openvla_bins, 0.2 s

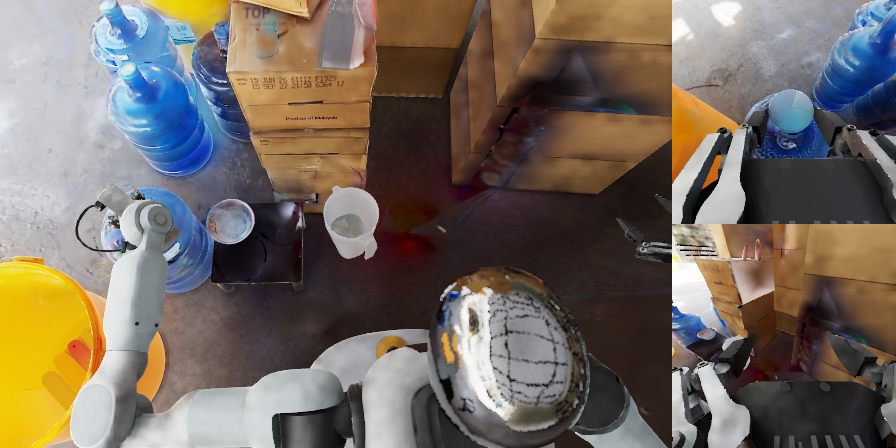R 581 -33 844, -47 -69 55, 87 -47 15, 92. L -550 -46 1112, -58 -15 80, 59 -76 28, 57. Camera 1514, 0 -35 -94

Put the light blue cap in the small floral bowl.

128 128 128 128 128 128 255 128 125 121 128 128 128 129
